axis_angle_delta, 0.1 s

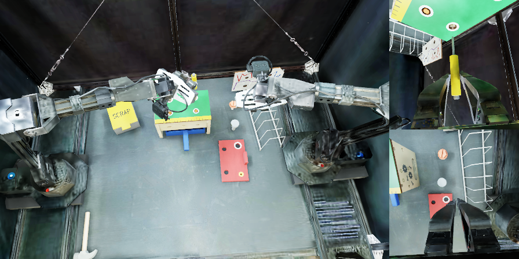R 135 -244 211, 31 -2 -95, -2 -100 1, 0. L 239 -48 240, 51 -53 -68, 71 71 -1, 16. Camera -287 -20 983, 42 -2 -91, -9 -100 -2

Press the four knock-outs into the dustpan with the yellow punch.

right rotation: 0.95 -0.21 -0.21 0.1
left position: 0.1 0.1 1.3; rotation: -0.90 -0.43 -0.02 1.0; gripper: 0.0
